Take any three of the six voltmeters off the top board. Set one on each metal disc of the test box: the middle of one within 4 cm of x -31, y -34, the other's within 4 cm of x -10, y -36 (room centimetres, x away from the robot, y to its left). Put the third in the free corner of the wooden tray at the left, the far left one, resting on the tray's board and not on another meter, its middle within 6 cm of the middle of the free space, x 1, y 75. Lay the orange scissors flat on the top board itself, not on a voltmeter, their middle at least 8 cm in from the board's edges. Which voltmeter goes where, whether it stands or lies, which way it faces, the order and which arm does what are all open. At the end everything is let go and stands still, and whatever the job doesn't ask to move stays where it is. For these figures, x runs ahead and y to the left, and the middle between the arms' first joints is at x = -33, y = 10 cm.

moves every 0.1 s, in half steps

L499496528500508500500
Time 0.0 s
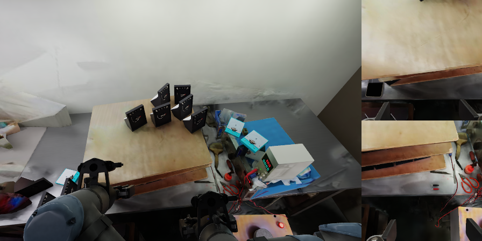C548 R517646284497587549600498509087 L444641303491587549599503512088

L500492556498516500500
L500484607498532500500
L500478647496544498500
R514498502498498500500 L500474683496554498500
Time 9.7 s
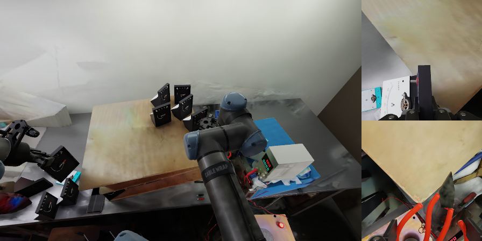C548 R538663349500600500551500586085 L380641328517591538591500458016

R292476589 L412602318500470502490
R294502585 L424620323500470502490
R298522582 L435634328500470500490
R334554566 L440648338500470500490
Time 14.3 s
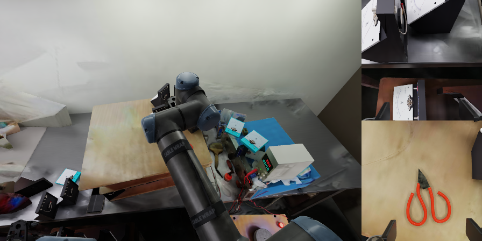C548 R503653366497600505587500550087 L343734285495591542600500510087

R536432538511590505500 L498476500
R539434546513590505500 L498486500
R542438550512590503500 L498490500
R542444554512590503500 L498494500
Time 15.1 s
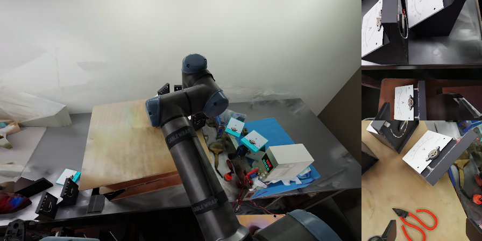C548 R513639378503599516597501476087 L342732285495591542600501510087

R551468561512590497500
R553476561511590495500
R553480563511590495500
R550488557510580495500
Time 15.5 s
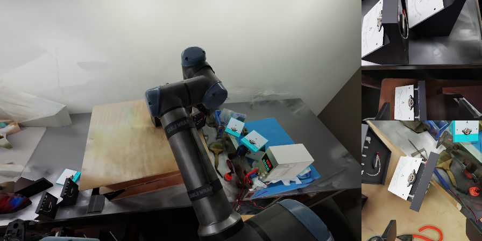C548 R519636385512598518582501442087 L342732285495591542600501510087

R546492551508572495500
R537496540506556495500
R528500531504544496500
R518500520502528496500
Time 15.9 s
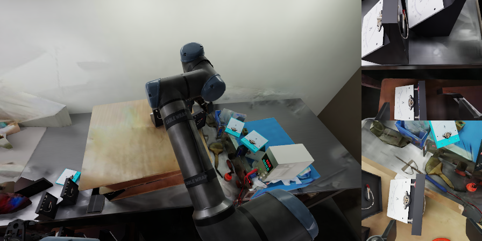C548 R523635391518597517564502423087 L342732285495591542599501510087

R511502513502518498500
R507502507500510498500
R504502504
R504500502
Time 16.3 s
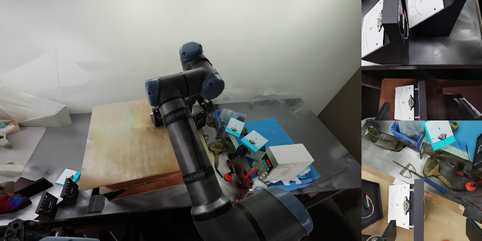C548 R524635392520597516560501420087 L342732285495591542599501510087

hold
hold
hold
hold
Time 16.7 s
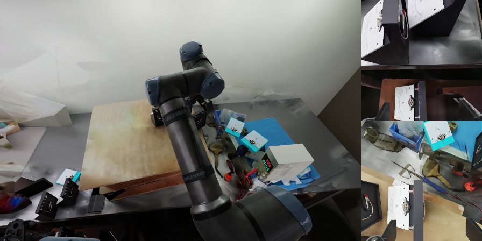C548 R524635392520597516559501420087 L342732285495591542599501510087

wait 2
R501516512
R503530526500502500500
R506556534
R506576538500504500500
R505580530500504500460
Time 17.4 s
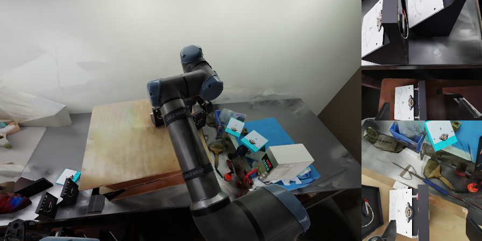C548 R525640395520597516559501419087 L342732285495591542600501510087

R502576520500502500460
R501556512500502500460
R500536504
R500516500502500500460
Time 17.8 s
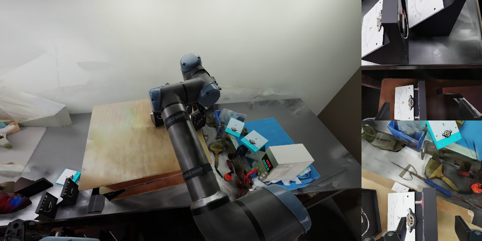C548 R525648397520597516558501419057 L342732285495591542600501510087

R500506498502500500460
R500502498502500500460
R500500498500500502460
R500498498500500502460
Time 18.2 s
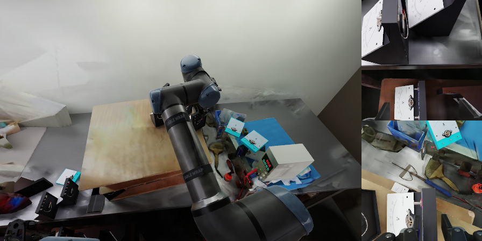C548 R525649397521597516558501418025 L342732285495591542600501510087

R500498500500500502468
R499480494500500500482
R501462490500500500483
R503442474500500500483
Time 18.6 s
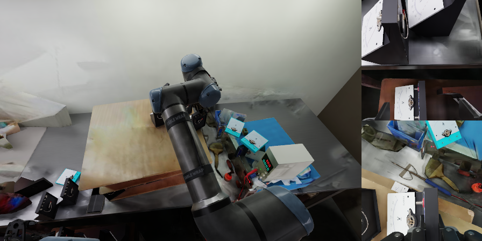C548 R525647396520597516558501418016 L342732285495591542600501510087

R503428457500500498483
R503434455
R503444457
R503462470
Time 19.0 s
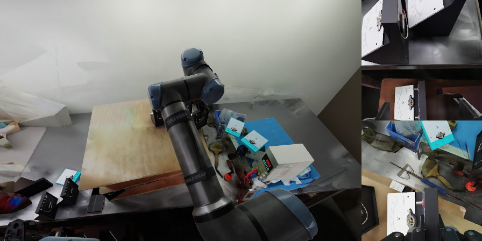C548 R526640392521597516558501418016 L342732285495591542600501510087

R502476482
R501486490
R500492496
R500496498
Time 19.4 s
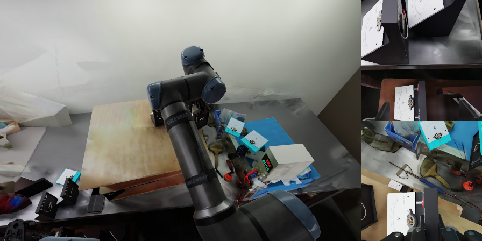C548 R526638390521597516558501418016 L342732285495591542600501510087

hold
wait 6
R515500472498494500490
R530498446498490500490
R556500401498482500490
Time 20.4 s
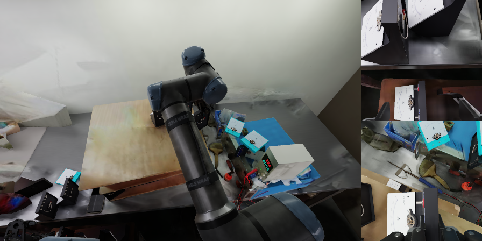C548 R527637387521597516559501420016 L342732285495591542600501510087

R578502367500476500490
R595504337500470500490
R605508320500466500490
R612516309500462500490
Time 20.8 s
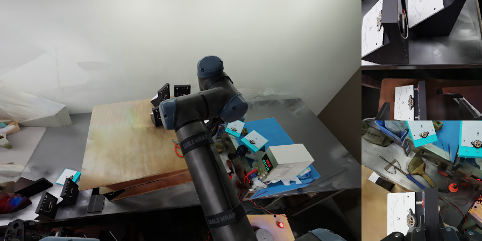C548 R538637369519597518568501427016 L342732285495591542600501510087

R615522304500462500490
R617530302500460500490
R617536302500460500490
R617544304500460500490
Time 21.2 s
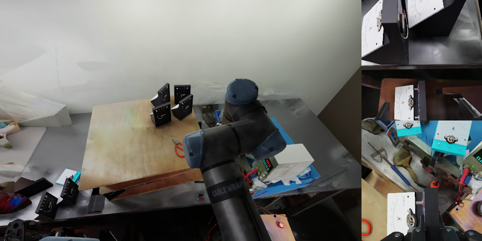C548 R552639346515597521579501439016 L342732285495591542600501510087

R618552306498460500490
R618564308498462500490
R616574312498462500490
R615588318500462500490
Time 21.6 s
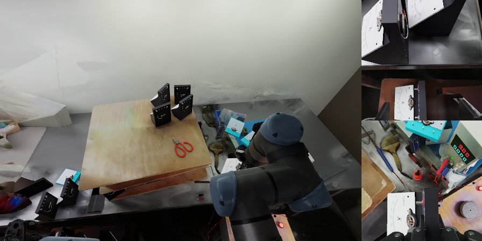C548 R566646323512597523588500453016 L342732285495591542600501510087

R614600325500462500490
R611616333500460500490
R607626339500462500490
R603636342500462500490
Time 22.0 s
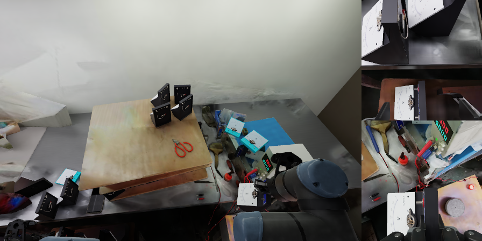C548 R580658302508597524595500468016 L342732285495591542600501510087

R602642344500462500490
R598646344500462500490
R594648345500462500490
R590650345500462500490
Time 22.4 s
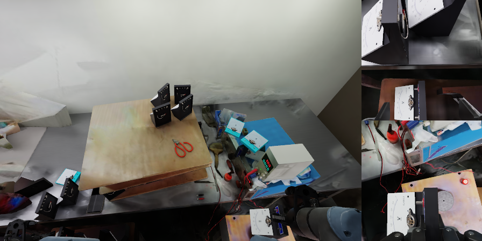C548 R592675284504597525599500483016 L342732285495591542600501510087

R588650344500462500490
R586652344500462500490
R583652342500462502490
R581654342500462502490
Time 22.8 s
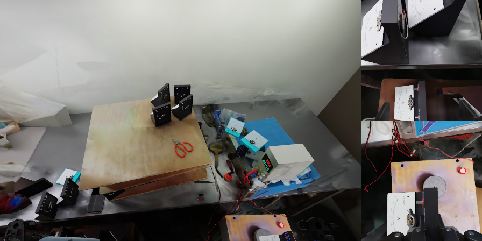C548 R603693266500597525600500499016 L342732285495591542600501510087

R579656342500462502490
R577656343500462502490
R575656343500462500490
R569660354502466500490
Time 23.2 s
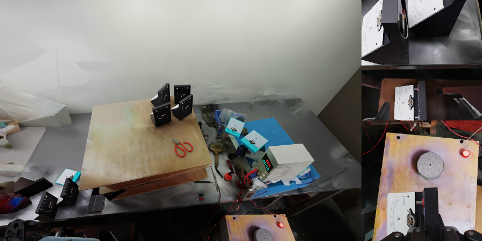C548 R614711247496597525599501515016 L342732285495591542600501510087

R560664367502468500490
R541654401502478502490
R525640433500484502490
R512614460500492502490
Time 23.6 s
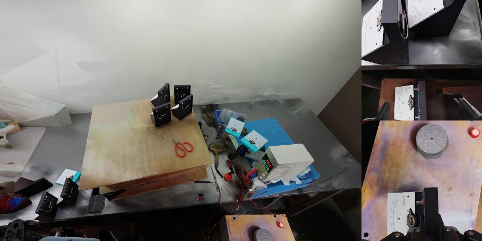C548 R620730234493597525597500525016 L342732285495591542600501510087

R504590479
R501564488
R497546494
R498528496
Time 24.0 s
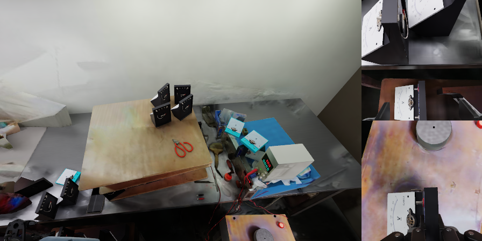C548 R621738233493597524596501526016 L342732285495591542600501510087

R496518498
R496510498500500500535
R496508498500500500535
R498506498500500500535
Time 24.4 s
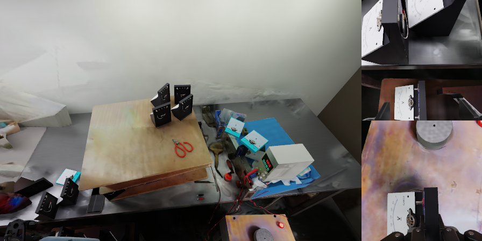C548 R620739232493597525596501526017 L342732285495591542600501510087

R498504498500500500535
R498504498500500500533
R498502498500500500518
hold
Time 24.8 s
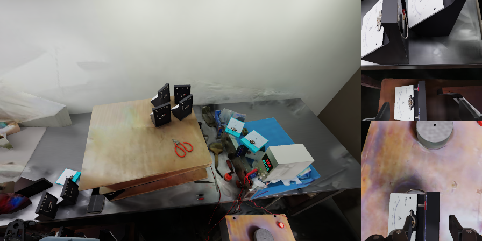C548 R620740232493597525596501526051 L342732285495591542600501510087

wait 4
R500480502
R500460502
R497424510
R494396521502502500500
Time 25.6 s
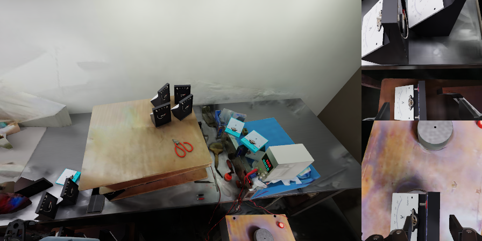C548 R620736232493597524596501526051 L342732285495591542600501510087

R474384559504508502536
R456380597506516501536
R438380632506522501536
R424380655508524501536
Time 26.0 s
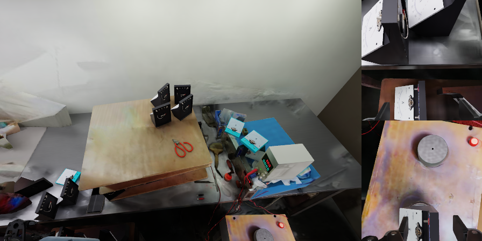C548 R616722242494596527598501521067 L342732285495591542600501510087

R416382668508526501527
R412382675510528503513
R409380677510528503500
R407380679510530503500
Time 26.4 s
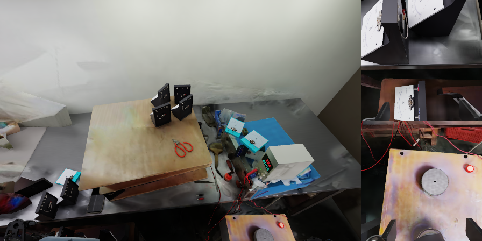C548 R606708263496595530600501510087 L342732285495591542600501510087

R407378677510530501500
R405378677510530501500
R405378677510528501500
R402376676512528501500
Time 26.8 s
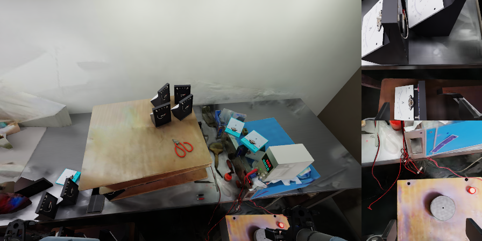C548 R595694284500594534600501498087 L342732285495591542600501510087

R400376676512528499500
R400374674512530499500
R398374674510530499500
R396374672510530499500
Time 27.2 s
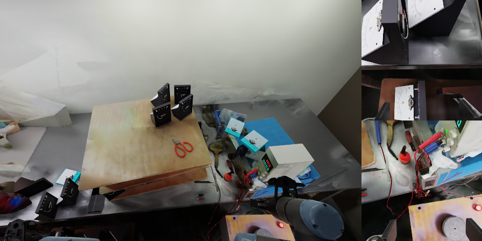C548 R583679305505592538599501485087 L342732285495591542600501510087

R394376673510528499500
R394376671510528499500
R390380673510528499500
R388384673512530499500
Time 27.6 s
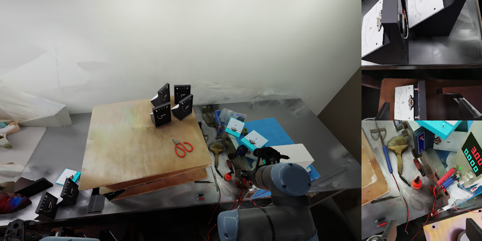C548 R571664326510591541596501474087 L342732285495591542600501510087

R384394676512530497500
R383402678512530497500
R381410682510530497500
R377418684510530497500
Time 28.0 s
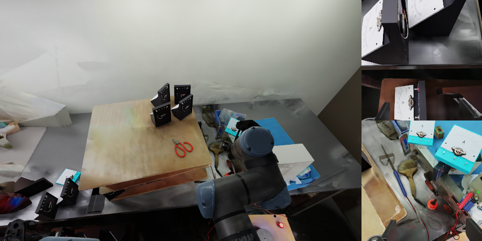C548 R558652347517589543592501462087 L342732285495591542600501510087

R376426687510530497500
R374432687510530495500
R374440689510530495500
R372446689510530495500
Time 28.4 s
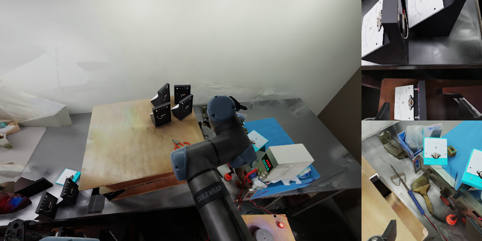C548 R543644369524587544587501450087 L342732285495591542600501510087

R372452689510530495500
R372456689510528495500
R370462691508528495500
R370466691508528495500
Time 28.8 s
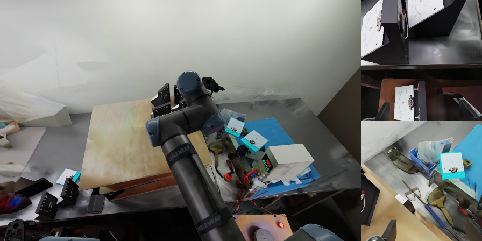C548 R528638392531585543580501440087 L342732285495591542600501510087

R382472672508526495500
R396478652506524495500
R417486620506518495500
R432490596504516496500
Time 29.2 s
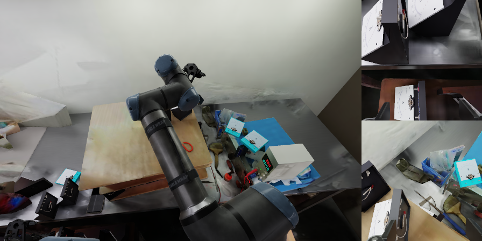C548 R516635411537583542574501433087 L342732285495591542600501510087

R455494563504510498500
R470498539502506498500
R482500522
R489500511
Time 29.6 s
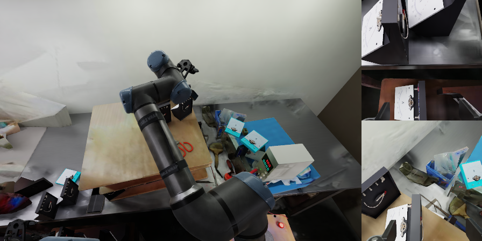C548 R512634417539582542572501430087 L342732285495591542600501510087

R494500505
R496500502
hold
hold
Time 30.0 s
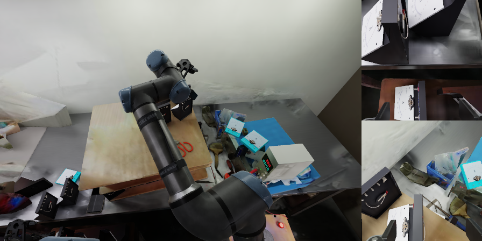C548 R511634418539582542571501430087 L342732285495591542600501510087

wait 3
R497516510
R492532521
R491558527
R491580529
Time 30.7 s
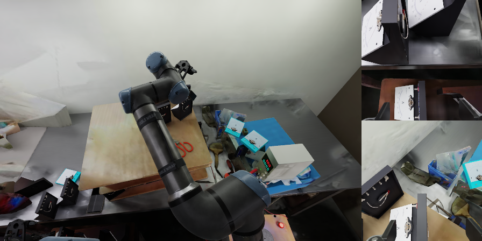C548 R510637420539582542572501430087 L342732285495591542600501510087

R494582523500500500460
R496580517500500500460
R499558508500500500460
R500534504
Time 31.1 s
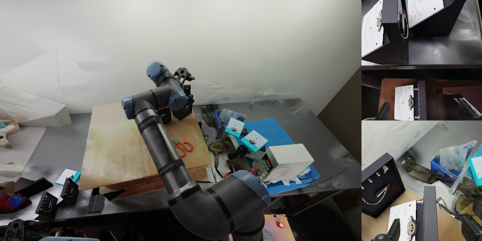C548 R509647422539582542572501430072 L342732285495591542600501510087

R502516500500500502460
R504506500500500502460
R504500500500500502460
R504498500500500500460
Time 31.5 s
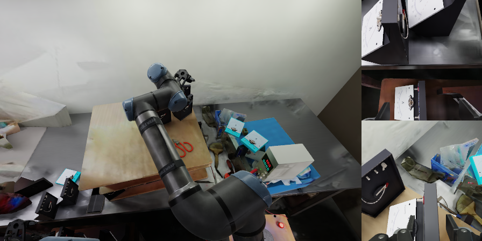C548 R509648422539582542572501430038 L342732285495591542600501510087

R502496500500500500460
R502498500500500500468
R503480494500500500482
R505462489500500500484
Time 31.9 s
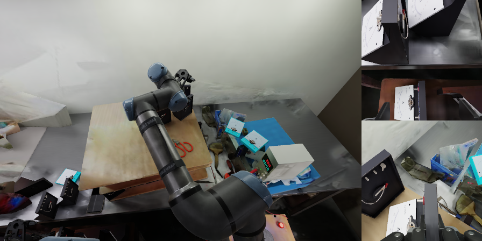C548 R509648422539582541572501430016 L342732285495591542600501510087

R513442474500500500484
R520428462500500498484
R522434459
R520444464
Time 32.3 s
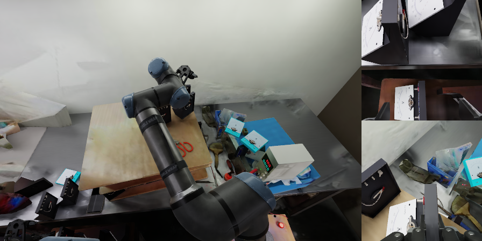C548 R512641418539582541572501430016 L342732285495591542600501510087

R513462474
R506476483
R503486492
R500494496
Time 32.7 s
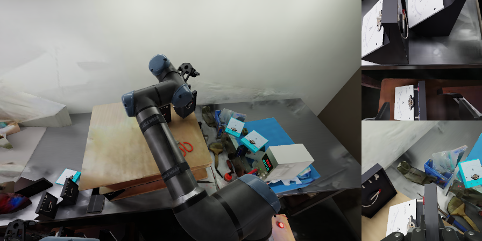C548 R513637416540582541571501430016 L342732285495591542600501510087

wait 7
R522500480500496500490
R544498457500492500490
R580498419500486500490
R609498390500482500490
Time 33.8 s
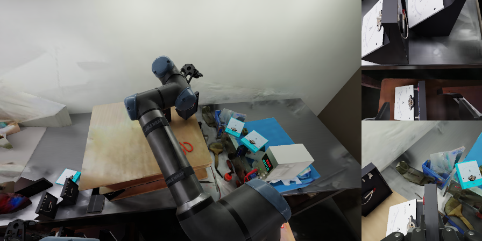C548 R517636411539582543574501432016 L342732285495591542600501510087

R630502363500476500490
R644504347500474500490
R651510337500472500490
R653514330500470500490
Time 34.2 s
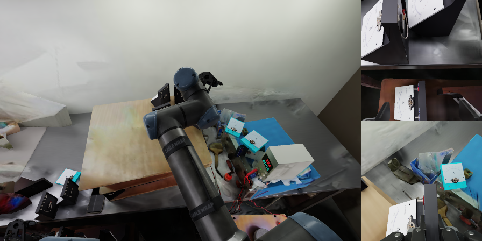C548 R534636394534582546580501440016 L342732285495591542600501510087

R652520324500470500490
R650524323500470500490
R647530319500470500490
R643536319500470500490
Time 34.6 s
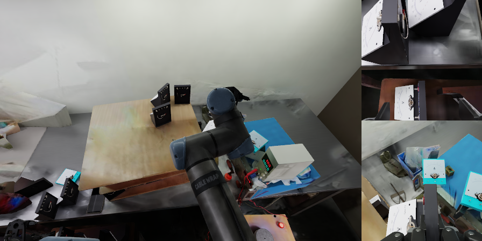C548 R552638373528582550587501451016 L342732285495591542600501510087

R637542316500468500490
R633548315500468500490
R624558313500468500490
R620564312500470500490
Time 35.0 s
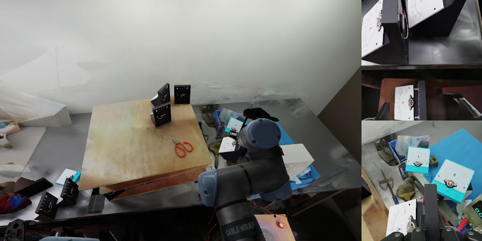C548 R568643351521582553593501463016 L342732285495591542600501510087

R612576313500470500490
R606586313500470500490
R601602318500470500490
R598614324500468500490
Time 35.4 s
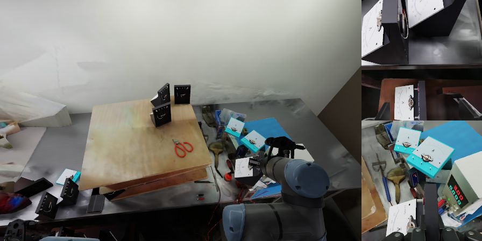C548 R582653329514582555597501474016 L342732285495591542600501510087

R597630335500468500490
R596642345500468500490
R593656359500468500490
R592664367500468500490
